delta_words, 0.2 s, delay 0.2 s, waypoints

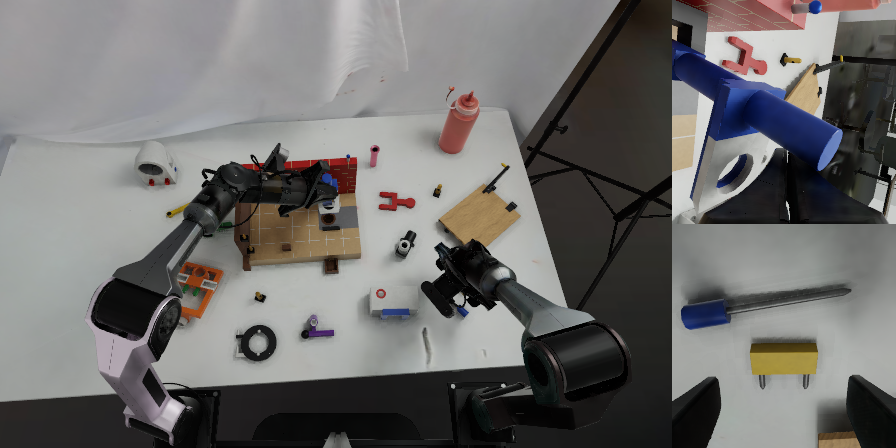R 272 881 271, 21 97 15, -57 0 82, 73. L -17 728 413, 77 58 26, 55 -82 18, 0. Camera 940, -1 91 42, 100 1 0

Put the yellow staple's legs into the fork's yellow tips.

R up 1 away 1 tipaway 0 open 1 L left 4 up 8 away 26 tipaway 0
